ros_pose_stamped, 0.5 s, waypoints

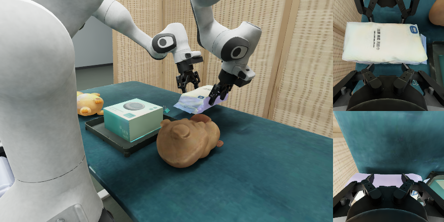R 681 -171 76, 3 35 -94, -100 -1 -3, 85. L 675 -34 84, 2 -35 -94, -100 -1 -1, 85. Camera -55 -596 364, 65 66 -38, 71 -70 0
right_pose: {position: {x: 0.6807, y: -0.1708, z: 0.0760}, orientation: {x: -0.700, y: 0.691, z: 0.117, w: 0.137}}
right_gripper: {position: 0.0848}
left_pose: {position: {x: 0.6750, y: -0.0344, z: 0.0842}, orientation: {x: 0.700, y: -0.692, z: 0.131, w: 0.121}}
left_gripper: {position: 0.0850}

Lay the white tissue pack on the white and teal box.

right_pose: {position: {x: 0.6315, y: -0.1364, z: 0.1389}, orientation: {x: -0.702, y: 0.687, z: 0.137, w: 0.131}}
right_gripper: {position: 0.0850}
left_pose: {position: {x: 0.6289, y: -0.0426, z: 0.1417}, orientation: {x: 0.699, y: -0.689, z: 0.137, w: 0.136}}
